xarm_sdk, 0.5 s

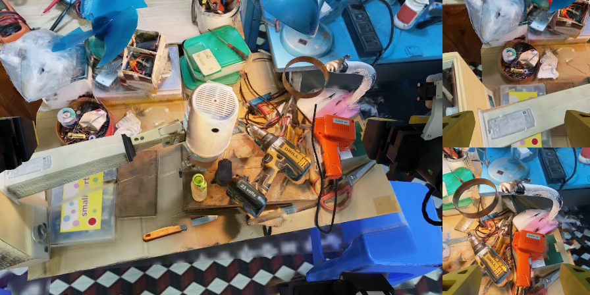R 251 -291 331, 81 0 -58, -1 -100 0, 60. L 275 296 316, 64 -2 -76, 0 -100 2, 70. Camera 53 4 734, 40 -7 -92, -7 -100 4
right.set_servo_cartesian([251.4, -291.0, 330.5, -179.6, -54.5, -0.7])
right.set_gripper_position(536)
left.set_servo_cartesian([275.1, 296.2, 315.5, 178.6, -40.2, 0.6])
left.set_gripper_position(631)

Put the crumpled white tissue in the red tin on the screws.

right.set_servo_cartesian([251.5, -290.9, 330.6, -179.6, -54.5, -0.7])
right.set_gripper_position(544)
left.set_servo_cartesian([282.7, 299.2, 316.2, 179.8, -41.2, 0.0])
left.set_gripper_position(634)
